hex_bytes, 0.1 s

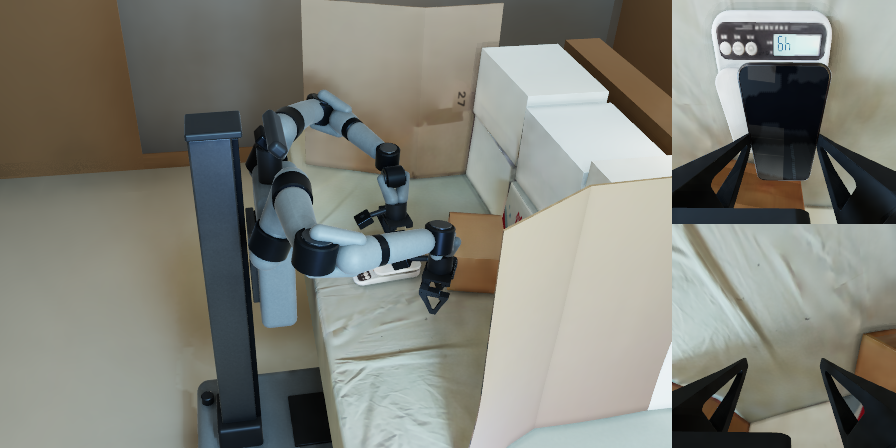R 236 1129 1344, -1 100 0, 28 1 96, 89. L 157 1175 1630, 1 100 0, -25 0 97, 77. Base. Camera 1242, 0 56 83, 100 0 0

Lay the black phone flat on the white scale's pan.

80080080080080080002D8757BC87682083E81B650800800800
